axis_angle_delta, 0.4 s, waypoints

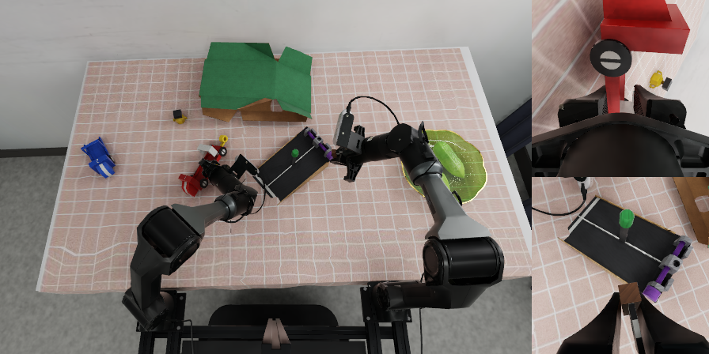R 347 -184 145, 23 47 -85, 95 -29 10, 11. L 385 172 41, 66 51 -55, 28 52 81, 25. Camera -6 1 915, 37 0 -93, -4 -100 -2

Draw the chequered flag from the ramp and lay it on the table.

right position: -2.9 -2.8 -2.9; rotation: -0.95 0.23 0.19 13.8; gripper: 0.0
left position: 0.0 0.0 0.0; gripper: 5.0
